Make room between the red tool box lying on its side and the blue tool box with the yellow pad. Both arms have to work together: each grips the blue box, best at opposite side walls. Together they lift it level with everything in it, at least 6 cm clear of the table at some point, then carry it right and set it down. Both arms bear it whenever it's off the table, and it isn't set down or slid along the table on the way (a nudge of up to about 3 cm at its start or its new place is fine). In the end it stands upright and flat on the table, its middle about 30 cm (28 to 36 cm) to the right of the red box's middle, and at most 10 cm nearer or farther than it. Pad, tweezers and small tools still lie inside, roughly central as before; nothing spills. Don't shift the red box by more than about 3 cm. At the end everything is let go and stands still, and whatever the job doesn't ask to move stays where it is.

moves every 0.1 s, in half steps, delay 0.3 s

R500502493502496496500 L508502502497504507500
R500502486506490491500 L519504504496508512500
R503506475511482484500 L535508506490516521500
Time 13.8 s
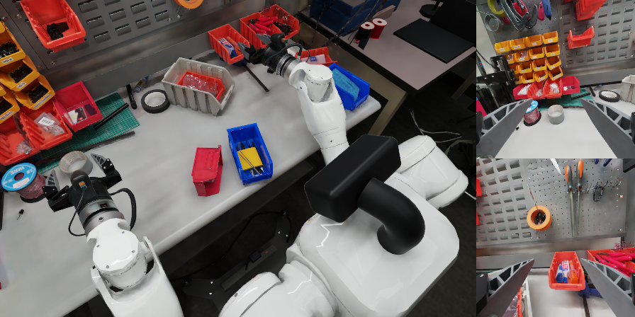C557 R508641466433497575574509567083e584679346 L401637338439511579579515559082e482673225

R505508466515476479500 L548510508487522527500
R508510460519472474492 L558514509484526534492
R507512455521470470492 L564518512481528538492
R506514454521468470492 L567520512480530539492
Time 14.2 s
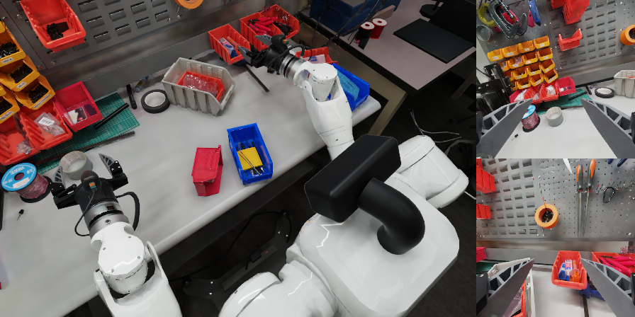C557 R508641462426498567567500574083e590678348 L406637340445507584582526551082e483670219

R505514452521468470500 L567520512480530539500
R508516452521468470494 L567518512481528538494
R508516452521468470500 L570516513481530538500
R509516454520468468494 L571516512482530540494
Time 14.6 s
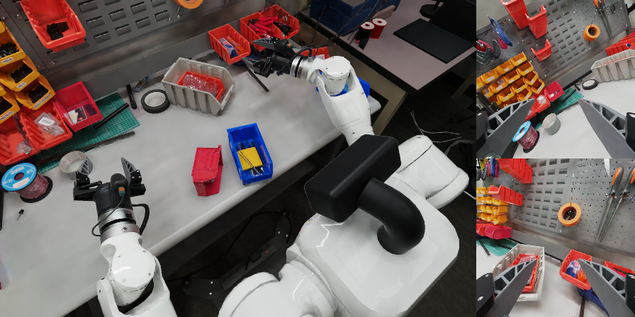C557 R509643452413505549546475585073e605673353 L420639343462505593579554529073e482662207

R508516452520468468500 L569516511482530540500
R509512454521470470494 L571516514482530540494
R506512454522468472500 L568514514481530541495
R506512454522468472494 L570516513482530540494
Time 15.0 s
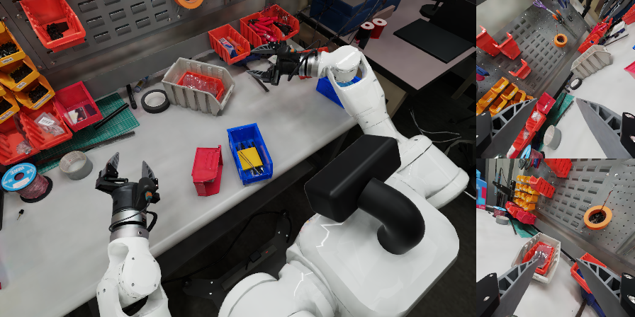C557 R510646441406519528517455588066e616665359 L434642345481509598563577505066e480654202

R507512455521468470500 L570514513482530540500
R506512454521468470494 L572516513482530540494
R507510455521468470500 L571514514482530540495
R507512455521468470494 L570514513482532540494
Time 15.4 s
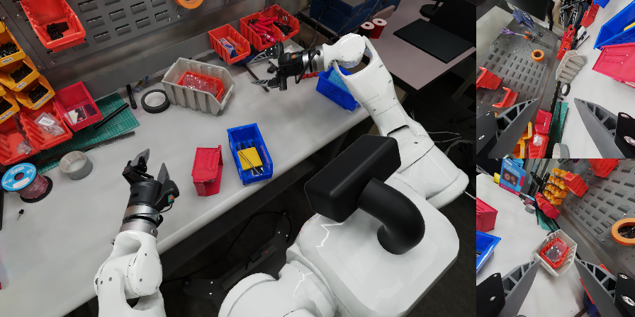C557 R512648430407536510486441580059e621656365 L448646348498519598537591483059e474646201

R508510457522468472500e513438527 L570514513482532540500
R505512456521468473494e512438526 L567516512482530540494
R509516459520470471500 L567518512484530538495
R507514458521470473495 L563516510483530537494
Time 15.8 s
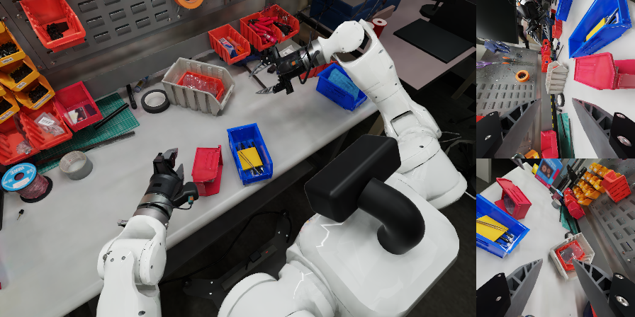C557 R513651420416555496456437563051e621647371 L462649351512533594504594466052e465635203

R503508460520470476500 L560518509483528537500
R500508460518472477500e483464522 L553516509485526536500
R501510464519472478500e498442520 L552520507485526533500
R506512468518472477500 L548518508487524532500
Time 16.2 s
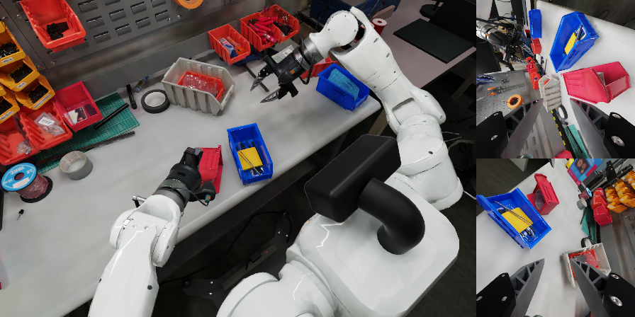C557 R515655412431572488431441542045e620638376 L475652353520548585472586458045e454615210

R506512468518474477500 L548518508486524530500
R507512470518476477500 L548516508486524530500
R509514469518474477500 L544516510487524532500
R508514471518474477500 L541518509487524532500
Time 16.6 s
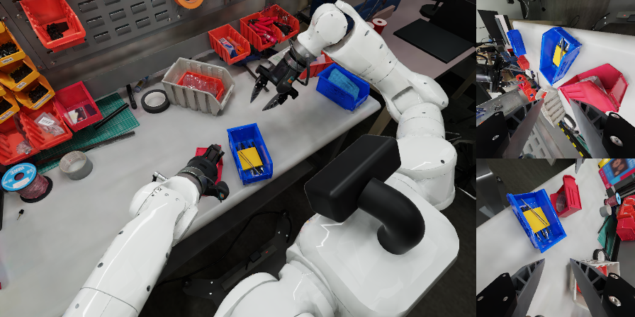C557 R516657404447583485416449519044e618628380 L485656355521561576445572457044e451590223

R508514471518474477500 L541518509485524533500
R506514472517474478500 L541516509487524532500
R506514475517474478500 L539516509488524529500
R504512481514480481500 L530514507489520524500
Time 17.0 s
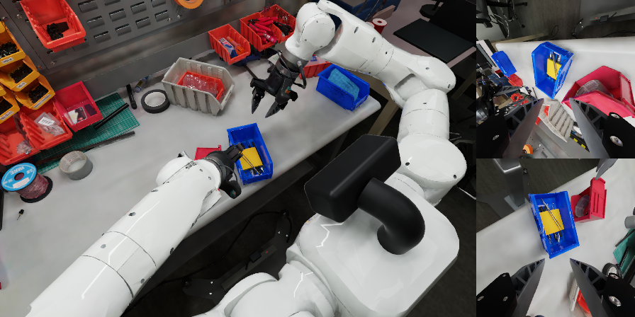C557 R517661398464592488407463497044e615617382 L494660356518573566424553462044e454574238

R503510482511484484500 L526512507491516520500
R504508488507488489500 L518508505495510515500
R502504492507490493500 L512506504496508509500
R502502496503496498500 L504502502
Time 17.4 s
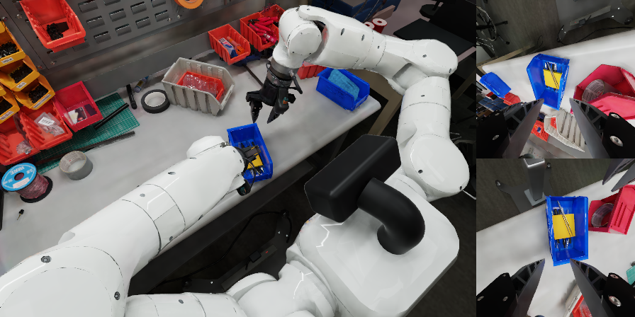C557 R518664393479597493405478479044e610607384 L501663357512581557410534471044e459565252

Re499484498
Re501486497
hold
hold
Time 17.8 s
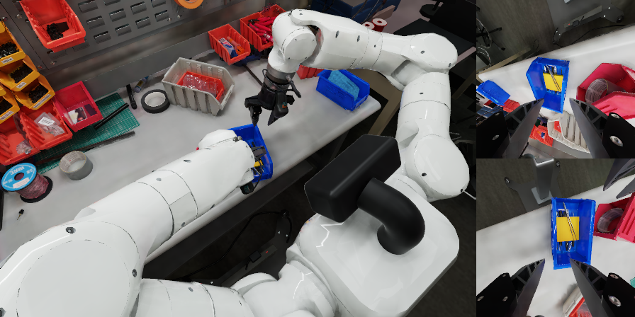C557 R518664391483598495405482474044e608603384 L503664358510583554407528475044e462562256

hold
R491524501 L494524506
R481550500500498500500 L488550510500498500500
R489562498 L491562508
R498560497e494496502 L498560508
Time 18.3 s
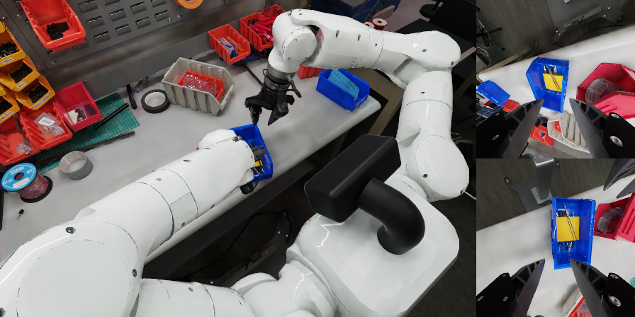C557 R518665391482598496405482474044e608602384 L502665358510583555407528475044e462563257

R501550497e497490499 L501550509
R504538502 L499542506
R501524502501500497488 L499528506500498500488
R501518497499500498487 L499520503500498500488
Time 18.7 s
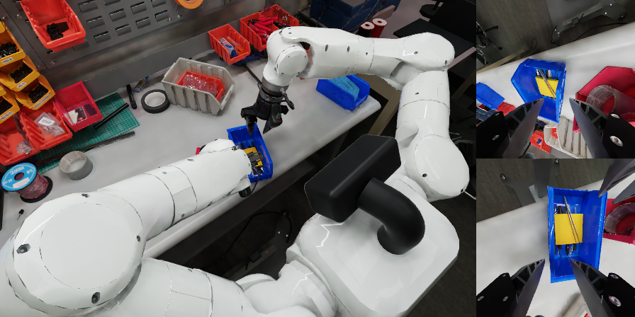C557 R515676391482598495405482473044e607604385 L501675361510583555407528474044e460566265

R500510500500500500461 L500510500500500500461
R501506502500500500467e499490498 L497504499500500500467
R503502501500500500483e499488498 L498500501500500500481
L500502500500500500494
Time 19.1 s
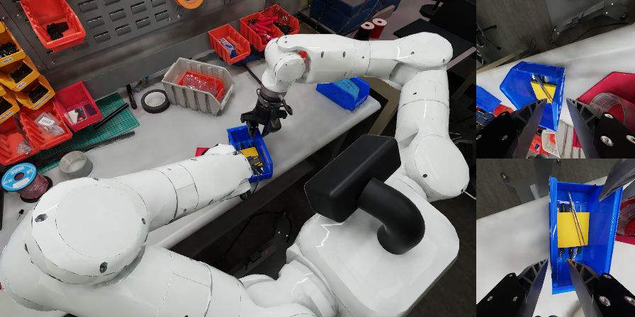C557 R515680391483598495405482473025e606603385 L501680362509583555408528474026e460568270

L500502500500500500494
L500500500500498500494
R500490500 L500490500
R500478500 L500480500
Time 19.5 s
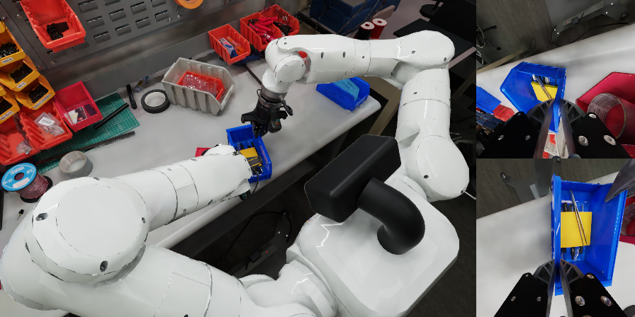C557 R516681391483598495405482473005e607602384 L501680362509583555407527474007e460568270

R500454504 L500456504
R502436511 L503436508
R505426518 L505426516
R508426521e509458487 L510426520
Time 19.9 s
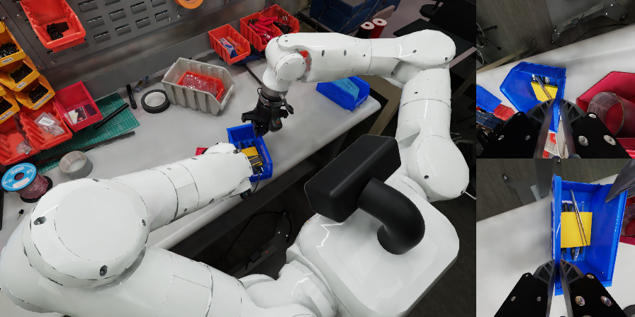C557 R517678391484599494405483473005e607601384 L502678361509583554408528474007e460566268

R510442520e509458485 L510444520
R509460518 L509460518
R504480510 L505480508
R500492504 L502492503
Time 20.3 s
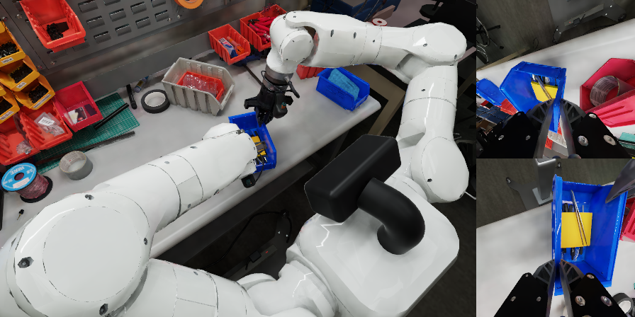C557 R518666393484599494405483472005e608596383 L504665364509583554408528473007e463562263

hold
hold
hold
hold
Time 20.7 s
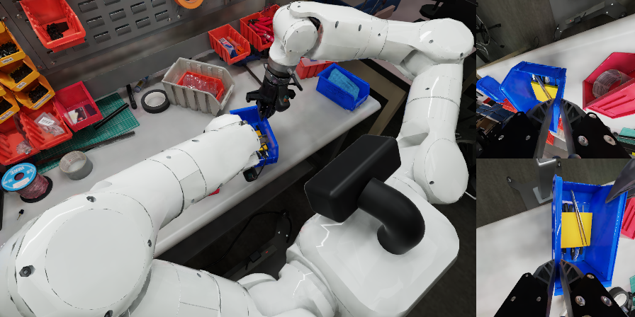C557 R519662394483598495405483472005e609594382 L505662365509583555408527473007e464561264

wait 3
R510498512 L512498511
R523498526 L522498524
R538498542 L537498540
R546500551e527494487 L548500550
R536500539e520484487 L536500539
R537500540 L537500540
R545500549 L544502548
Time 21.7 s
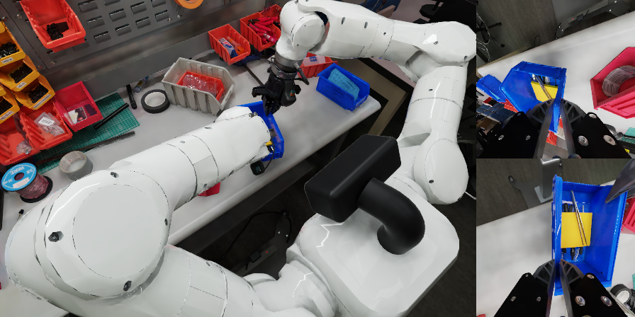C557 R525662400483598495406482472005e613595381 L510661371509583555408527473007e468560270

R548502550 L548502550
R545510549 L547508548
R549516552e515496490 L549516552
R547520548e514492491 L547518548
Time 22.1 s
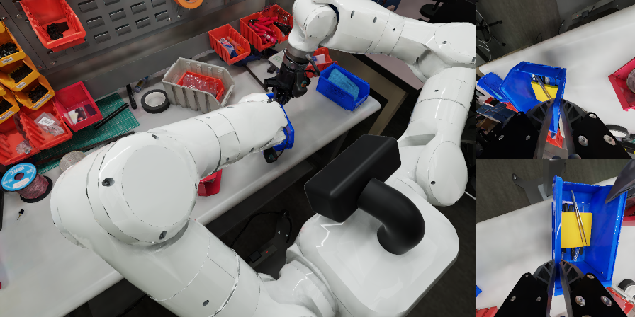C557 R533662409483598495406482472005e617594379 L519662380509583555408527473007e474560281

R539534539 L537534540
R530552533 L530552533
R521544518 L521544518
R511544507 L509542506
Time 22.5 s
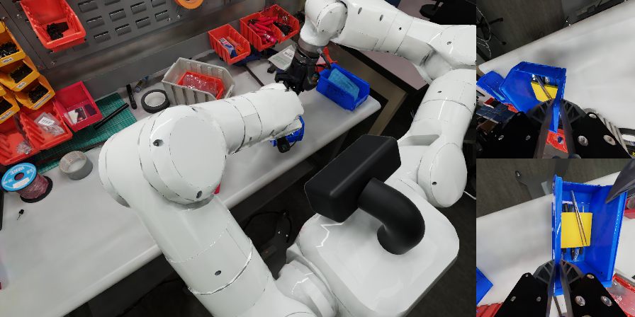C557 R541665417483598495406482472005e620595377 L527664388508583555407527473007e480563291

R505550504 L503550505
R506548498e498504501 L504548500
R503536498e497498502 L502536499
R503522501 L500522500
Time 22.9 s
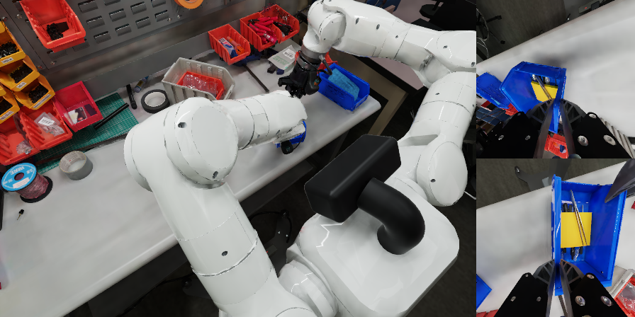C557 R545674422482598495406482473005e622598377 L531674393508583555408527473007e483568299

R500516500 L500516500
R500508500501500497534 L500508500500502500532
R502504499501500497534 L500504500499502498532
R502504499499500498524 L499504498497500499523
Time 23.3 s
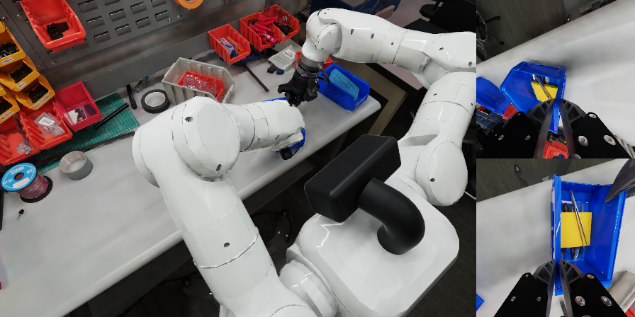C557 R546680422483598495406482473005e622599378 L531680393509583555408527473007e484570302

R502504499500500500506 L496504500500500500505
R502504499 L496502500
R501502497 L497504499
hold
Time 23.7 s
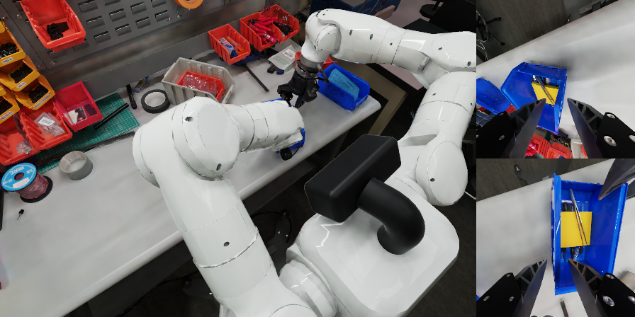C557 R546681422483598495405482473037e622599378 L532681393509583555408528474037e484571302

R502488499 L498488497
R502474499 L498472494
R501450502 L501450490
R502436503 L500436486
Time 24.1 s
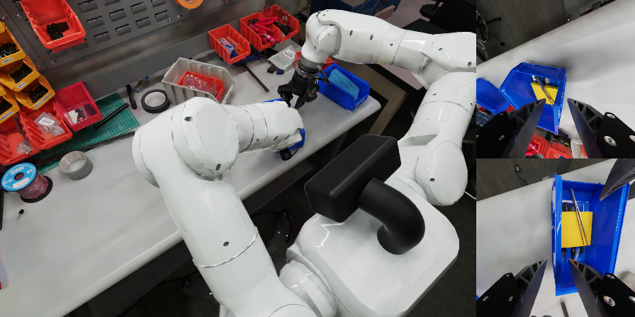C557 R546681422483598495405483473038e622599378 L531681392510583555408528474037e483570302

R505434508 L498434485
R508442509 L495438484
R510460508 L494458487
R509474506e499472491 L494472494
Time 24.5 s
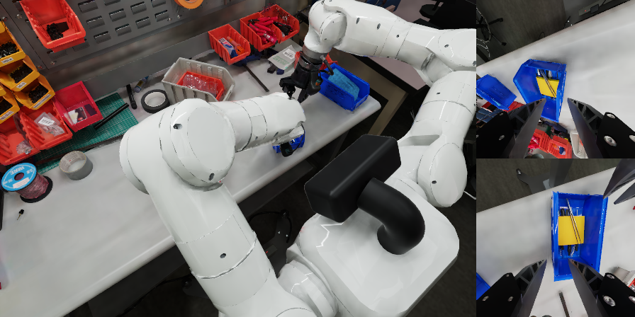C557 R547671422484598495405483473038e622596377 L530671390509583555408528473037e482566297

R505488504e497474492 L497488495
R505492504 L499494498
hold
hold
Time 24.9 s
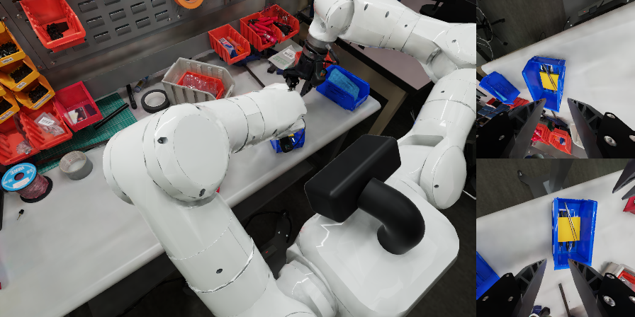C557 R548664422483598495405482473038e622593375 L529664388509583555408528474037e481563292

hold
hold
hold
hold
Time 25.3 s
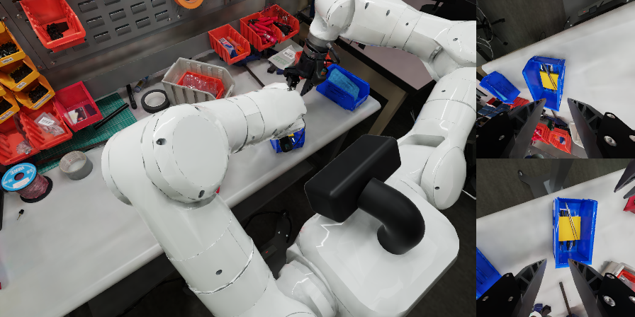C557 R549664423483598495405483473038e622591375 L529664388509583555408528474037e481562291

hold
hold
hold
hold
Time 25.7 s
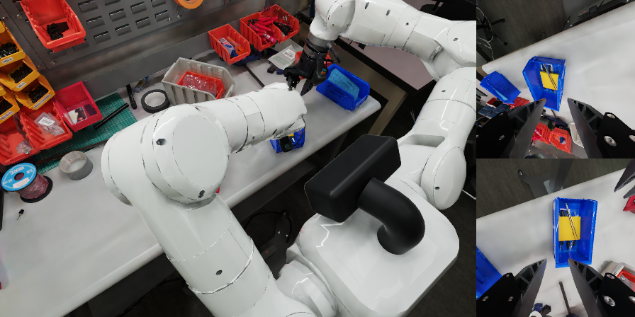C557 R549664423483598495405483473038e622591375 L529663388509583555408528474037e481562291

hold
hold
hold
hold
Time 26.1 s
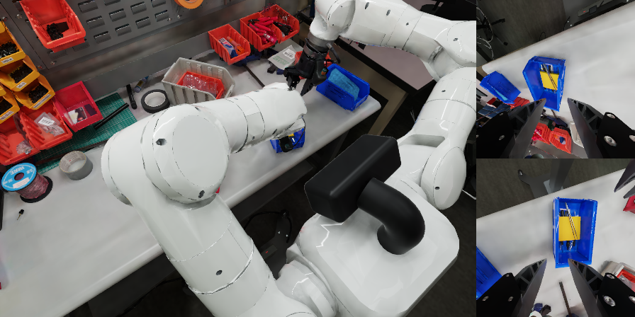C557 R549664423483598495405483473038e622591375 L529663388510583555408528474037e481562291

done
